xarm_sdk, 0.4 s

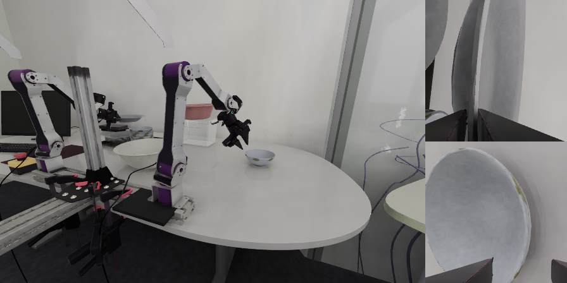R 402 -433 114, 44 -34 -83, -65 51 -56, 34. L 425 369 196, 92 23 -33, 32 8 94, 5. Camera -372 -583 348, 90 36 -27, 37 -93 0
right.set_servo_cartesian([401.7, -433.2, 114.2, -146.0, 0.0, -127.9])
right.set_gripper_position(328)
left.set_servo_cartesian([424.9, 369.4, 195.6, 109.4, 0.1, 104.0])
left.set_gripper_position(52)

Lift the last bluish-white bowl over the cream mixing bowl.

right.set_servo_cartesian([400.9, -434.8, 113.6, -146.2, 0.1, -128.1])
right.set_gripper_position(340)
left.set_servo_cartesian([439.7, 432.8, 179.6, 110.3, 0.1, 109.1])
left.set_gripper_position(0)
